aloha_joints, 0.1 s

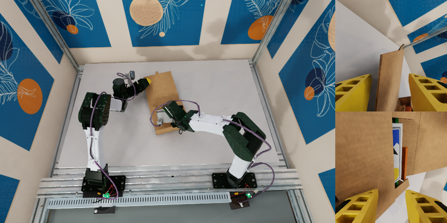R joints 49 99 58 -12 25 -60, 333 -40 80, 68 12 -73, 72 12 69, 36. L joints -9 130 68 52 43 -53, 524 109 90, 61 -78 -14, -31 -40 87, 50. Camera -170 -9 956, 50 1 -86, -2 -100 -2
[-0.154, 2.267, 1.179, 0.901, 0.745, -0.928, 0.54, 0.849, 1.725, 1.005, -0.201, 0.440, -1.055, 0.39]

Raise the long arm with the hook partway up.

[-0.165, 2.212, 1.140, 0.893, 0.727, -0.866, 0.54, 0.848, 1.728, 1.002, -0.217, 0.436, -1.052, 0.38]
